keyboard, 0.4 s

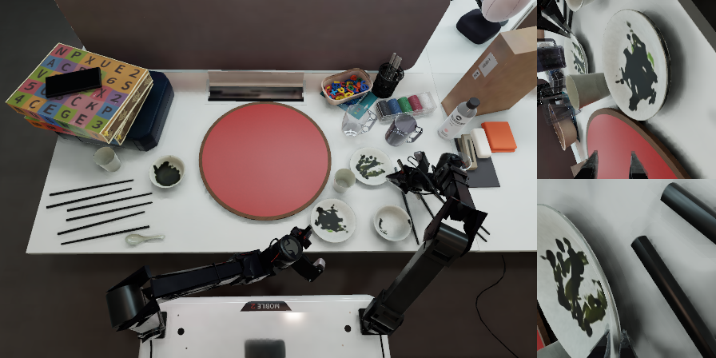R 415 999 435, -52 74 43, 58 67 -47, 6. L 118 900 219, 61 59 53, -44 81 -39, 17. Camera 1024, 1 92 39, 100 -1 0

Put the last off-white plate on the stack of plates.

R> a1 r28 i6 j8 x6
